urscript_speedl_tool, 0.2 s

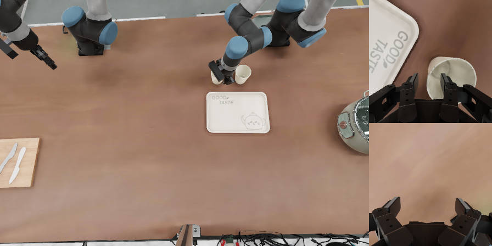R -579 727 521, -2 100 -2, -76 0 65, 85. L 150 980 576, -7 99 12, -49 -14 86, 38. Camera 1053, -4 94 33, 100 4 0

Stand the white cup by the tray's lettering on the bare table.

speedl(in_tool([0.000, 0.000, 0.000, 0.00, 0.00, 0.00]), a=5) # right
rq_move(0) # right
speedl(in_tool([-0.002, -0.002, -0.059, 0.00, 0.00, 0.00]), a=5) # left
rq_move(76) # left
